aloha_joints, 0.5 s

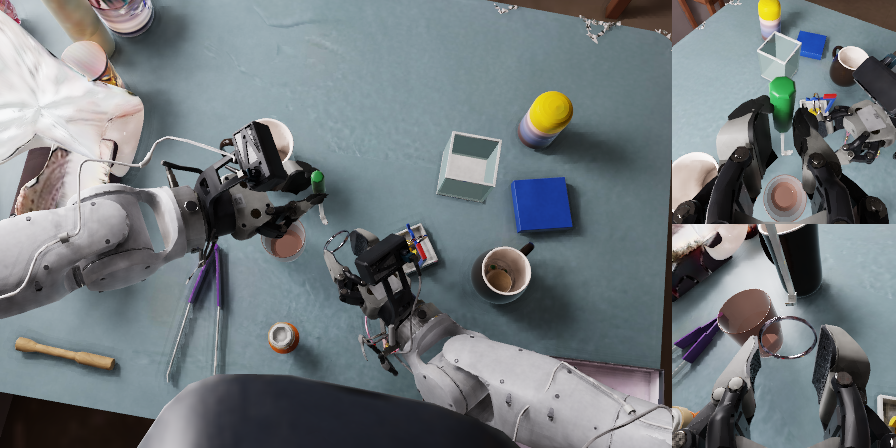R joints -34 -48 -16 -100 -17 17 -25, 379 19 102, 62 75 -24, 70 -66 -25, 43. L joints 27 -27 -6 -116 26 -4 -3, 415 62 248, 47 -81 -36, -86 -51 3, 14. Camera 189 -6 1039, 23 4 -97, 17 -99 0
[0.470, -0.474, -0.098, -2.019, 0.451, -0.069, -0.061, 0.12, -0.598, -0.837, -0.277, -1.741, -0.290, 0.292, -0.435, 0.36]

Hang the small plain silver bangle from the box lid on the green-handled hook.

[0.470, -0.474, -0.098, -2.019, 0.451, -0.069, -0.061, 0.00, -0.612, -0.863, -0.265, -1.705, -0.292, 0.271, -0.463, 0.31]
